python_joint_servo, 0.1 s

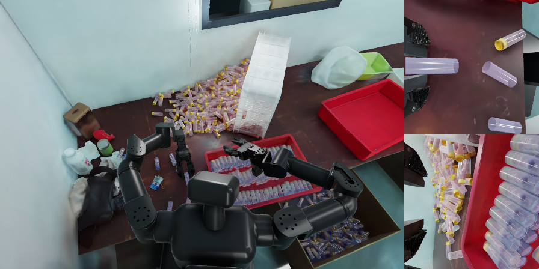R joints -87 -68 96 -127 89 -21 22, 497 -90 173, 64 54 -54, -64 77 1, 46. L joints -84 30 -113 -61 24 -49 -84, 371 141 19, -53 -15 -84, -27 96 0, 25. Camera -184 32 1234, 57 2 -82, 4 -100 0
right.servo_j([-1.516, -1.190, 1.672, -2.219, 1.548, -0.363, 0.380])
right.gripper.move(0.046)
left.servo_j([-1.474, 0.521, -1.964, -1.061, 0.416, -0.850, -1.472])
left.gripper.move(0.025)

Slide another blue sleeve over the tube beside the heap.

left.servo_j([-1.559, 0.589, -1.966, -1.226, 0.387, -0.763, -1.452])
left.gripper.move(0.015)
